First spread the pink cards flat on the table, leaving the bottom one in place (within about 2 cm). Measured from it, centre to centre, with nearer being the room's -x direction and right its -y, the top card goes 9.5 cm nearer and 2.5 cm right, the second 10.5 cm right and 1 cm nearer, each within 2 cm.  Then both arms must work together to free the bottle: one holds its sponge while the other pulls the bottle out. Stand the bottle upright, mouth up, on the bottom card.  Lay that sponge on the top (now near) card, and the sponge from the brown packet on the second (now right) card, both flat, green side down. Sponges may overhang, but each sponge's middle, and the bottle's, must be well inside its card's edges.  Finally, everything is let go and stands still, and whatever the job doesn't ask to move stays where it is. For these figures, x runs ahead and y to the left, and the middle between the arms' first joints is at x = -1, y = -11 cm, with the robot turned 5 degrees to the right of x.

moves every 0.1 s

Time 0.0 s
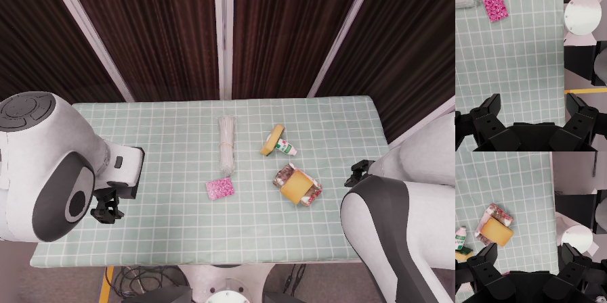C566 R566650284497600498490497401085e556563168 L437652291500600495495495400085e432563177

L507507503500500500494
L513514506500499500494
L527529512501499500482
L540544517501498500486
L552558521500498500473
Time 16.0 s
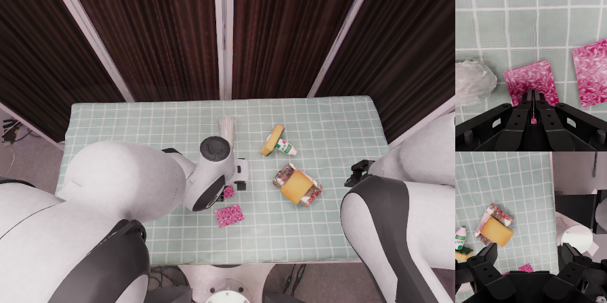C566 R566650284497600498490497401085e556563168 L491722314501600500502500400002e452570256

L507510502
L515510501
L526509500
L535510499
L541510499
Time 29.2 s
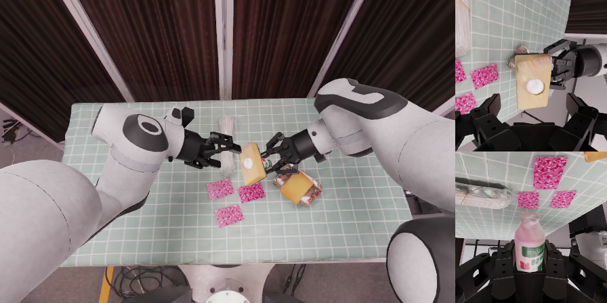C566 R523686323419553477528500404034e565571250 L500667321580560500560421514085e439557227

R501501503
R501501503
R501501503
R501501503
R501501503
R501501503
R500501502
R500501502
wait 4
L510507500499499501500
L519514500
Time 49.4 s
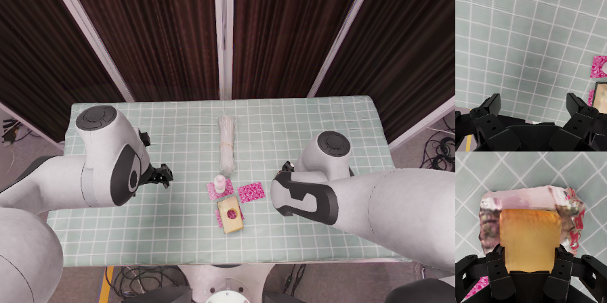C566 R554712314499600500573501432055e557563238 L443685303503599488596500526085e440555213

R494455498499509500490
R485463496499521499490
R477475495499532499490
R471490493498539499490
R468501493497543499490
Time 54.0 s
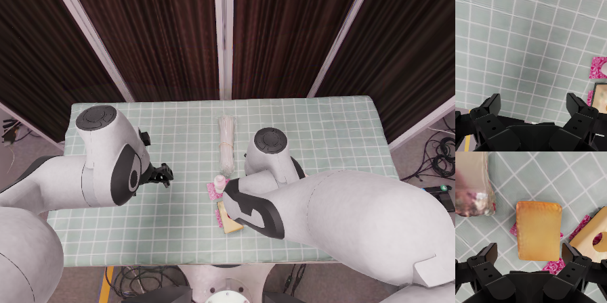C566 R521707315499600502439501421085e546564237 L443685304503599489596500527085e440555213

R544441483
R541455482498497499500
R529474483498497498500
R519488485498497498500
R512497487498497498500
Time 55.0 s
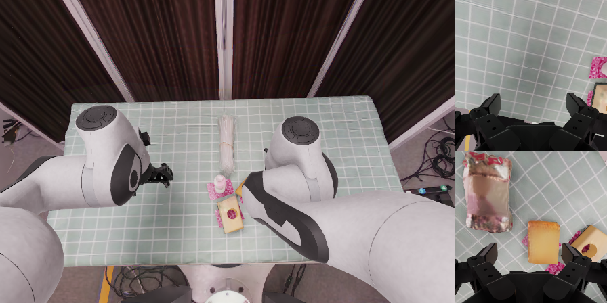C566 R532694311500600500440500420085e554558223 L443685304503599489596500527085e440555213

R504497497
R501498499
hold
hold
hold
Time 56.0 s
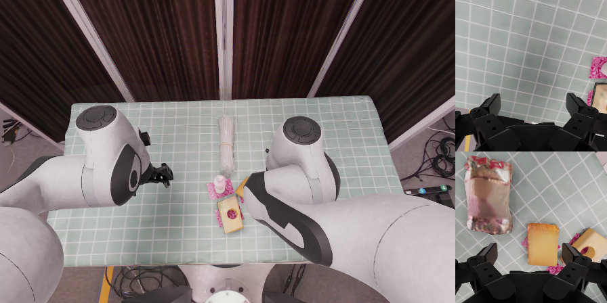C566 R532693311500600500441500419085e554558222 L443685304503599489596500527085e440555213

hold
hold
hold
hold
hold
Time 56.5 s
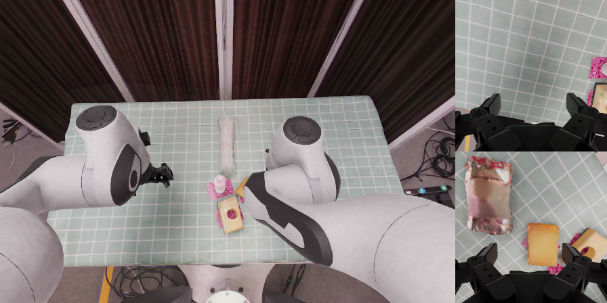C566 R532693311500600500441500419085e554558222 L443685304503599489596500527085e440555213

done
